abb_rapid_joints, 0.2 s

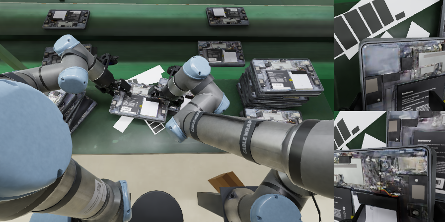R joints -46 -105 -126 -18 103 58, 438 18 72, 8 40 -91, -19 -89 -41, 88. L joints -75 -102 -120 -60 69 28, 475 189 74, -8 -40 -91, -19 -89 41, 88. Camera 79 4 767, 41 -2 -91, -2 -100 2
T_ROB_R: MoveAbsJ [-46.1,-105.4,-126.4,-17.7,103.5,58.2], vmax, fine, tool0;
T_ROB_R: g_MoveTo 87.6;
T_ROB_L: MoveAbsJ [-75.2,-101.9,-119.7,-59.8,68.5,28.5], vmax, fine, tool0;
T_ROB_L: g_MoveTo 87.6;

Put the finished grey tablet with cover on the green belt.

T_ROB_R: MoveAbsJ [-48.7,-107.4,-122.6,-19.9,105.0,54.9], vmax, fine, tool0;
T_ROB_L: MoveAbsJ [-76.4,-104.6,-116.2,-60.5,67.8,26.4], vmax, fine, tool0;
